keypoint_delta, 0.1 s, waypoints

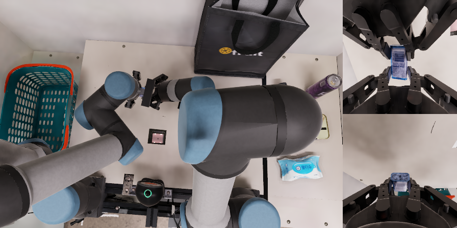R -91 937 294, -67 72 18, -24 1 -97, 37. L -136 932 301, 2 97 25, -24 25 -94, 38. Camera 1019, 0 98 22, 100 0 0

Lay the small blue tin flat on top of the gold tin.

R503500501490500463508499534 L500500500494507475506493525
